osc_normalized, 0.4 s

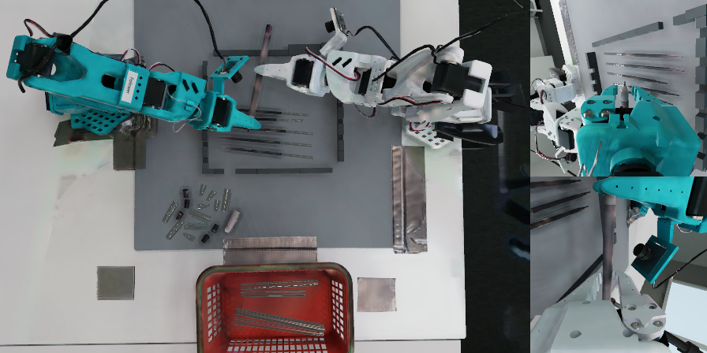R 42 7 64, 16 90 -40, 1 41 91, 9. L -36 18 57, -13 -73 -67, 10 66 -74, 16. Camera -117 -19 865, 1 2 -100, 5 -100 -2

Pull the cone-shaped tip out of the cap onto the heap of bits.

[-0.013, 0.005, -0.001, -0.004, 0.001, 0.001, 1.00, -0.006, -0.020, 0.019, -0.005, 0.000, -0.001, 1.00]
